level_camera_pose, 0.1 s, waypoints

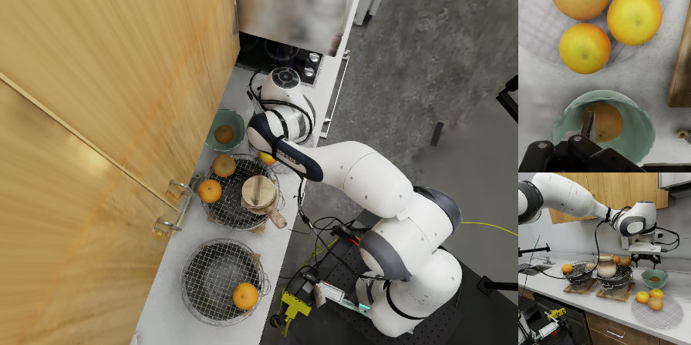R -8 1123 452, -20 98 -3, -18 -7 -98, 88. Camera 1510, 0 96 27, 100 0 0
R498781363480598497482493402088

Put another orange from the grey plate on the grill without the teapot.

R502801374487599504454497412088
